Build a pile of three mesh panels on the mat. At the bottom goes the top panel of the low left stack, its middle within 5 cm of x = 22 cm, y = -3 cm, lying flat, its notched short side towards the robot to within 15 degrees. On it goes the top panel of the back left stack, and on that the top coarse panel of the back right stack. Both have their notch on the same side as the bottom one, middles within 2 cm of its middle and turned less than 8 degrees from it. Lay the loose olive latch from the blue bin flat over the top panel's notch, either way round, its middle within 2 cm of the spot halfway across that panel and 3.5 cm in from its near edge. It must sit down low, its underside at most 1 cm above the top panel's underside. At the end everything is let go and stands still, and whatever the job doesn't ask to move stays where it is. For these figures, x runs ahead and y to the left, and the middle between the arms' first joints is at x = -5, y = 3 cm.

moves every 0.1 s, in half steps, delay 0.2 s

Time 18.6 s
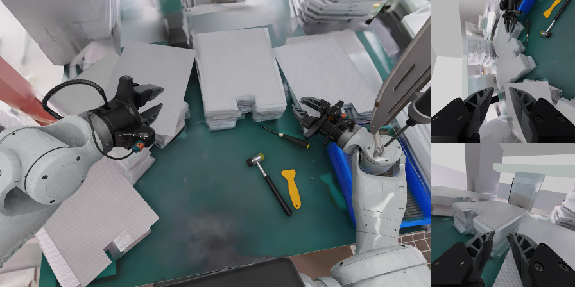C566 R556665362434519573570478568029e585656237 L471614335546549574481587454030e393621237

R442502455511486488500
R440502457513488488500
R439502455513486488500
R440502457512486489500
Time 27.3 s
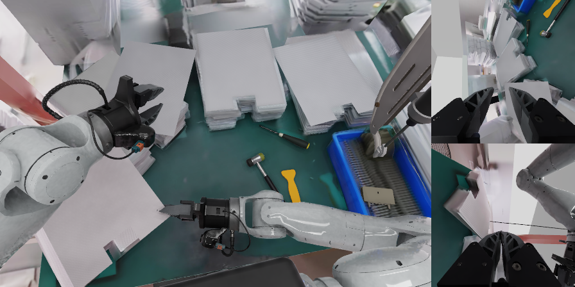C566 R468657284400502505498400500001e608636261 L471614335546549574481587454030e393621237

R573506510501512499499
R552506505499508499499
R551506503499508499499
R563500505500510500499
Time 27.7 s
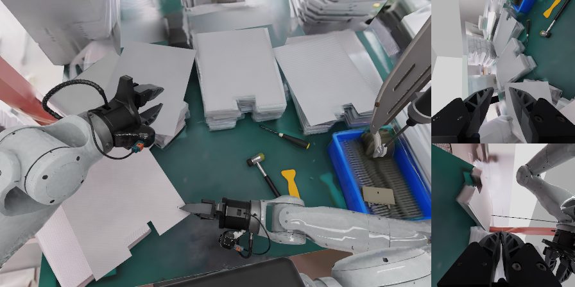C566 R480657286401502512498400499001e616625259 L471614335546549574481587454030e393621237

R573506504499510499499
R549504502499508499499
R548504497499508499499
R561498494499508499499
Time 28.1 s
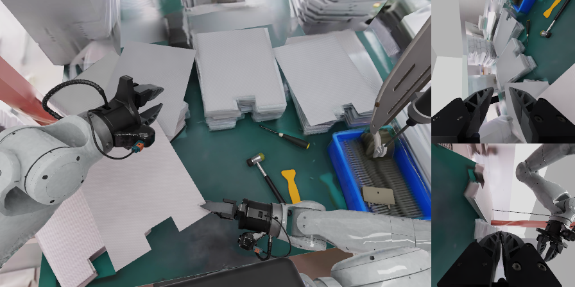C566 R493658287402502519498400499001e621613259 L471614335546549574481587454030e393621237

R573504492497508497499
R547502493497506497499
R548504487496506496499
R560494484499508499499
